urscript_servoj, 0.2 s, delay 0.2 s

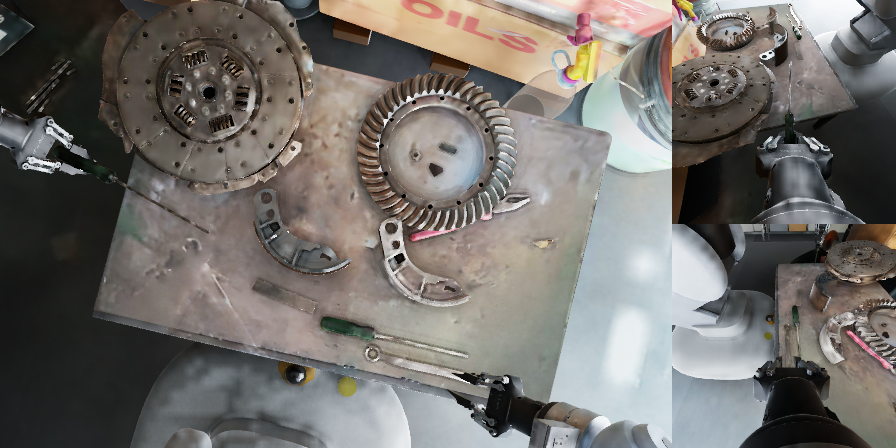R joints 24 -2 -101 112 21 7 -38, 212 -269 75, 0 57 -82, 100 0 0, 26. L joints 8 -26 38 -59 -16 -27 78, 410 416 68, -12 -49 -87, -97 24 0, 23. Camera 362 -36 995, 6 2 -100, 25 -97 -1
servoj([0.4256, -0.0368, -1.7582, 1.9468, 0.3626, 0.1298, -0.6561]) # right
rq_move(190) # right
servoj([0.1425, -0.4618, 0.6568, -1.0336, -0.2788, -0.4761, 1.3690]) # left
rq_move(199) # left

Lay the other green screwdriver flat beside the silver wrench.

servoj([0.4437, -0.0543, -1.7384, 2.0256, 0.3585, 0.0695, -0.6391]) # right
rq_move(187) # right
servoj([0.1879, -0.3708, 0.6568, -1.2275, -0.2860, -0.3702, 1.2668]) # left
rq_move(255) # left
